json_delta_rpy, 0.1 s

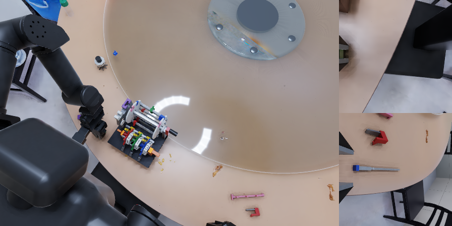R 117 -553 46, 40 -75 -52, -88 -47 0, 43. L 160 172 23, -27 -3 -96, -12 99 0, 14. Camera 162 -221 1010, 26 16 -95, 52 -85 0

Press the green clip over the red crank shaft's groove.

{"right": {"grip": 0.41}, "left": {"position": {"x": 0.5, "y": -0.5, "z": 5.4}, "grip": 0.00}}
